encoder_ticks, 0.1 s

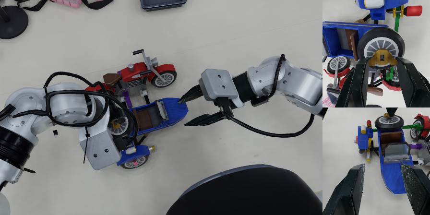R joints -47 -69 47 -13 52 15 48, 252 -48 121, 3 86 -50, 100 -3 0, 42. L joints -85 63 -74 5 10 -49 -61, 277 92 107, 6 -25 -96, -1 97 -26, 32. Camera 76 54 684, 33 -10 -94, -28 -96 0
1511,1262,2585,1901,2642,2220,2591,42,1081,2761,1200,2101,2164,1489,1349,32

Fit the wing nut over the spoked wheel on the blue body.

1511,1262,2585,1901,2642,2220,2591,42,1085,2754,1200,2104,2175,1489,1356,20
